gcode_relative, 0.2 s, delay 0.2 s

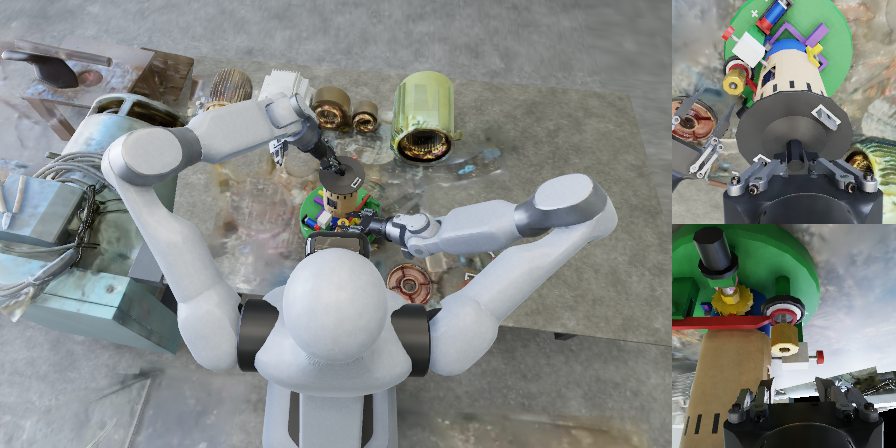R 410 -20 207, 43 69 -58, -84 54 1, 47. L 519 -11 310, 11 -49 -87, 98 21 0, 18. Camera -170 2 1291, 46 0 -89, 2 -100 1

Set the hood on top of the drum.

T1 G91 G1 X0.0 Y0.0 Z0.0 A0.0 B0.0 C0.0 S46.3
T2 G91 G1 X-0.4 Y0.3 Z-3.2 A0.0 B0.0 C0.0 S0.0
